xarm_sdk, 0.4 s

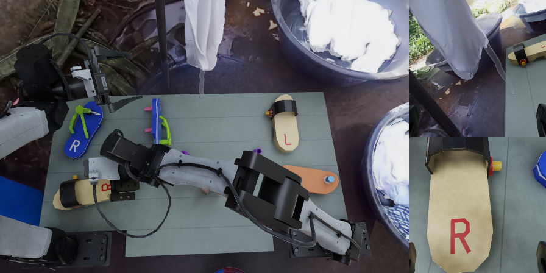R 180 243 153, -8 69 -72, 99 14 2, 97. L 386 153 339, 27 -96 -12, -86 -19 -48, 97. Camera 55 3 883, 31 -3 -95, -3 -100 2
right.set_servo_cartesian([180.2, 242.9, 153.3, 178.5, -44.2, 99.0])
right.set_gripper_position(841)
left.set_servo_cartesian([386.2, 152.6, 339.1, -103.9, -60.7, -152.0])
left.set_gripper_position(844)

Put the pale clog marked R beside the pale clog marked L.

right.set_servo_cartesian([168.5, 250.9, 137.9, 180.2, -44.0, 100.3])
right.set_gripper_position(850)
left.set_servo_cartesian([386.1, 152.6, 339.2, -103.9, -60.6, -152.0])
left.set_gripper_position(849)
